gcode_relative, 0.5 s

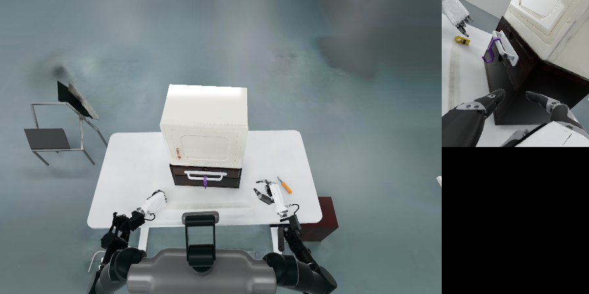R 400 -215 182, 45 88 -17, 81 -32 50, 26, tips 10 114 203, 7 167 210, -5 121 139, -23 127 137, -41 133 146. L 385 272 54, 68 22 -70, 29 -96 -2, 28, tips 4 109 199, 6 166 204, 14 120 137, 31 123 129, 49 129 136. Camera -140 -47 1267, 57 0 -82, 2 -100 1

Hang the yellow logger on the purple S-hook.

T1 G91 G1 X0.0 Y0.0 Z0.0 A0.0 B0.0 C0.0 S30.6
T2 G91 G1 X8.2 Y3.8 Z-17.8 A0.0 B0.0 C0.0 S34.2
